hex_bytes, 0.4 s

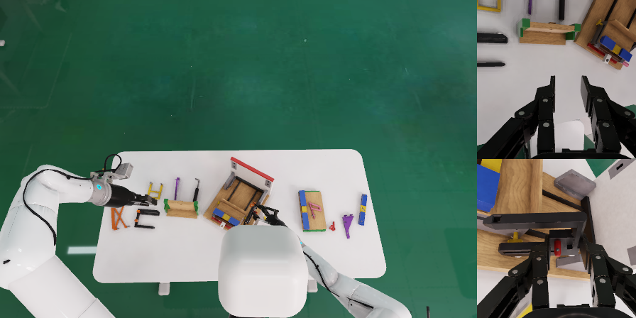R 89 1297 459, -50 50 71, 42 -57 70, 33. L -294 1098 412, 37 90 22, 93 -37 -4, 28. Camera 1393, 1 88 47, 100 -1 0

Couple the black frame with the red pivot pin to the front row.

807802814800800800FFF800800800800800800B96
